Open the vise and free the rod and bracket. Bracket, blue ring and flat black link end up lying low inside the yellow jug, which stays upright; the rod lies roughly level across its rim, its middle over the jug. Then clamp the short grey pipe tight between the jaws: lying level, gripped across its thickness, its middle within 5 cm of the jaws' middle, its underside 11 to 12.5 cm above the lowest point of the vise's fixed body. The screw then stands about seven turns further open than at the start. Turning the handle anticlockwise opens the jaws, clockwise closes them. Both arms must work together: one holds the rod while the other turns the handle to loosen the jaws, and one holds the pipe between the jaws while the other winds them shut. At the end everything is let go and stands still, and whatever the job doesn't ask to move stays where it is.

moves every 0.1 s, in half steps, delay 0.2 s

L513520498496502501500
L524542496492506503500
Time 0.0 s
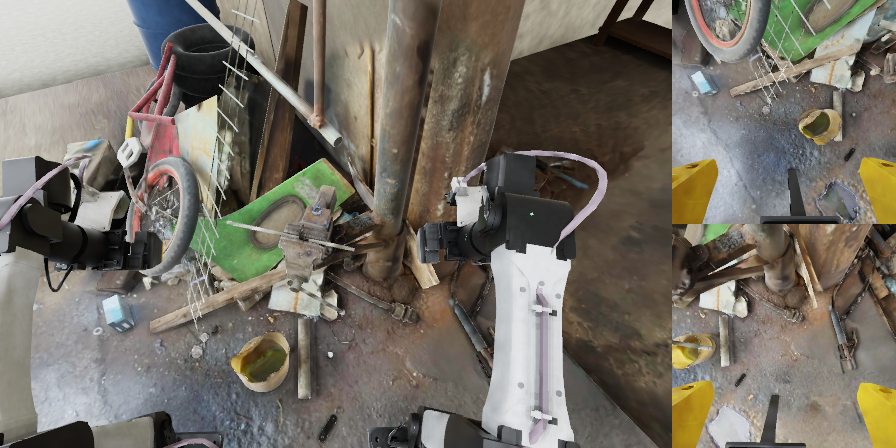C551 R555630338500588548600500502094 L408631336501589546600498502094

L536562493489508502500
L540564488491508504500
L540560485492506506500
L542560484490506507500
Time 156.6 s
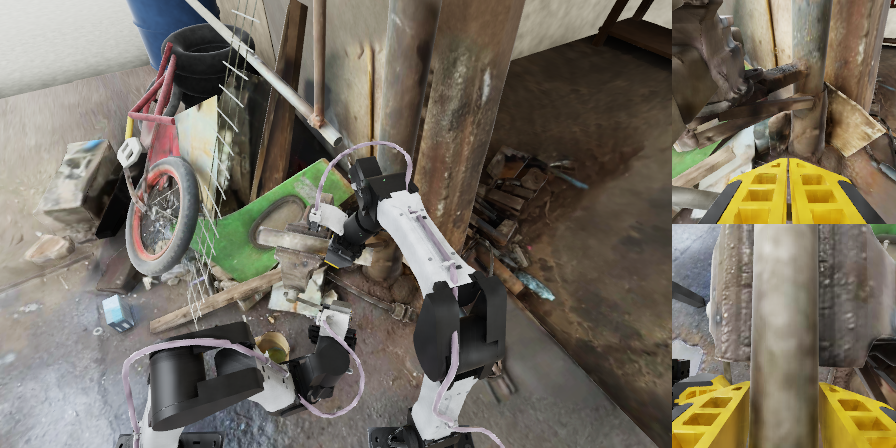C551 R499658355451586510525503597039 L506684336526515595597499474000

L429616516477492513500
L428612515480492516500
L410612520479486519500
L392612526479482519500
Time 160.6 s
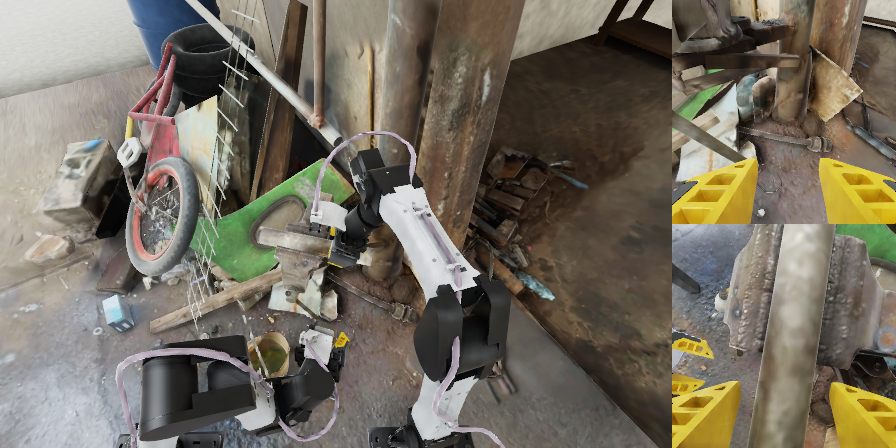C551 R500652355451586511510493599057 L501694325537527589593490464040

R518482495478530503500 L484490501501494497500
R517490496478530503500 L484490501
R515496497477530501500 L484490501
R514498496475530502500 L484490501
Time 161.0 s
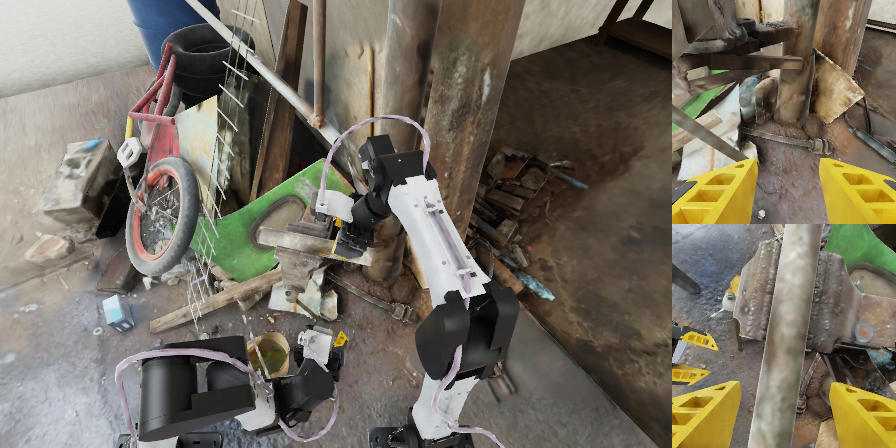C551 R502644355450586513510491599057 L500693325536526590593489466040

R513500498475530502500 L486490500
R513502498472530502500 L486490500
R512506499472530502500 L489490502
R508516502472530502500 L489494502
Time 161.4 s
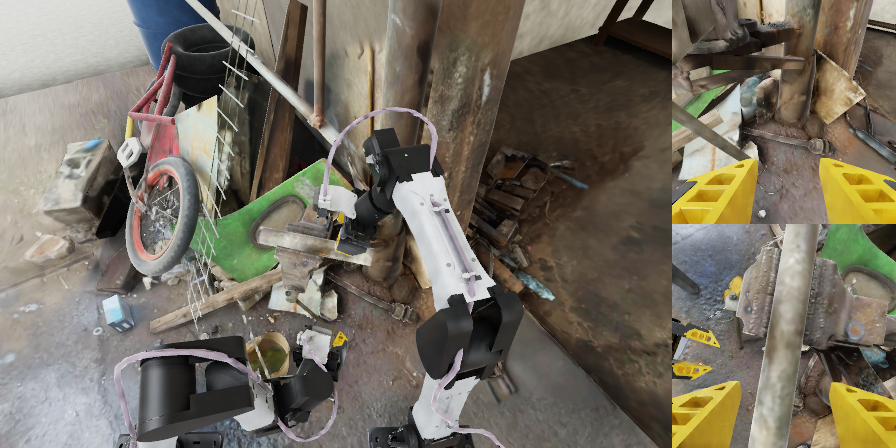C551 R503640354450585514510490599057 L500693325536526590593489466040

R508522502472530502500 L491494501
R507524500472530502500 L490494499
R507524500471532503500 L491494501
R507524500471532503500 L491494501
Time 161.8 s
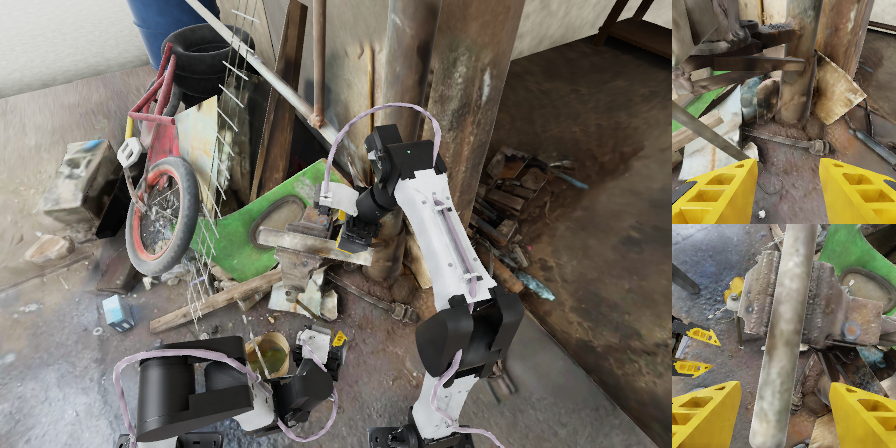C551 R504638354450585514510489599057 L500693325535526590594489466040

R507524500471532503500 L491494501
R508524502471532500500 L491494501
R509524499471532500500 L491494501
R510524501471532500500 L491494501
R509526499471530500500 L494496502
R510524501471530500500
R507524500471532500500
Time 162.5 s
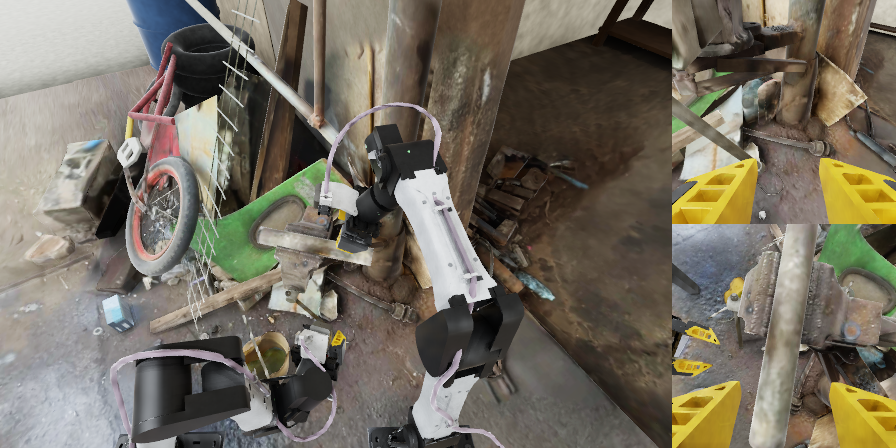C551 R503638354449585514509489599057 L499692325535525590594488467040

R508524502472532502500
R508524502472532502500
R508524502471532500500
R508526502471532500500
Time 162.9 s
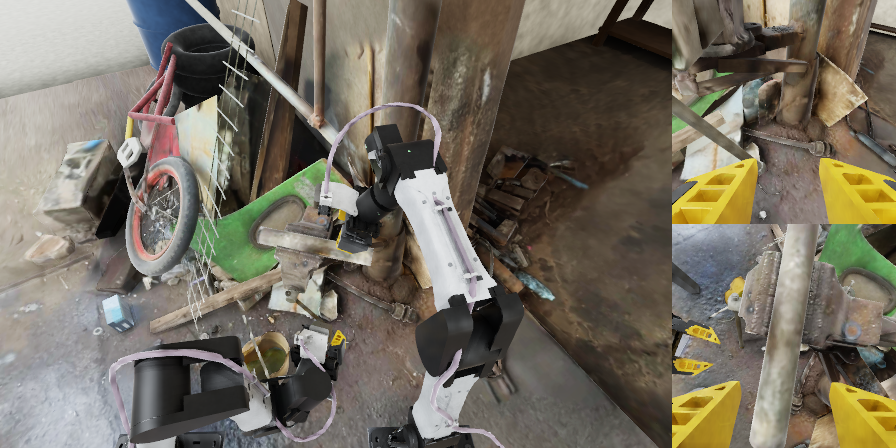C551 R504638354450585514509489599057 L499692325535525590594488467040

R508524502472532502500
R508524502472532502500
R508526502471532500500
R508526502471532500500
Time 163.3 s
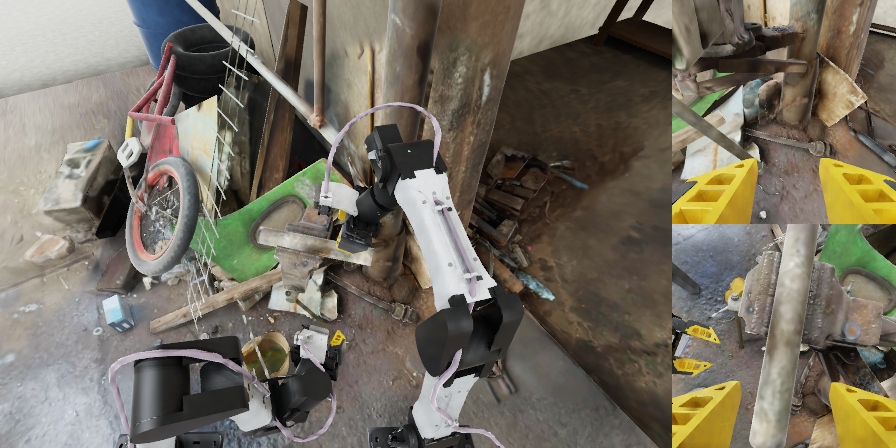C551 R504638354450585514509489599057 L498692325535525590594488467040

R508526502472532502500
R508524502472532502500
R510526501471532500500
R509526499471532500500
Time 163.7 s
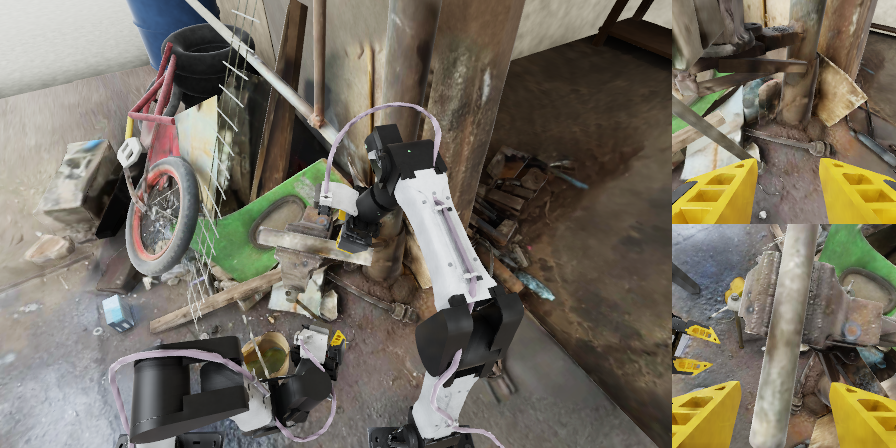C551 R504638354449585514509489599057 L498692325535525590594488467040

R507526500471532500500
R509526499471532500500
R509526499471532500500
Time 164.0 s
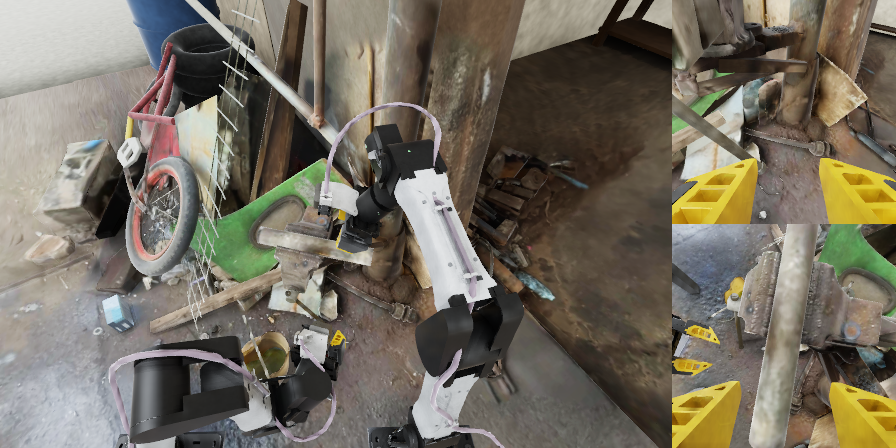C551 R503638354449585514509489599057 L498692325535525590594488467040

R510526501471532500500
R509526499471532500500
R509524499471532500500
R509526499471532500500
R508526502471532500500
R510526501471532500500
R509524499471532500500
R509526499471532500500
done
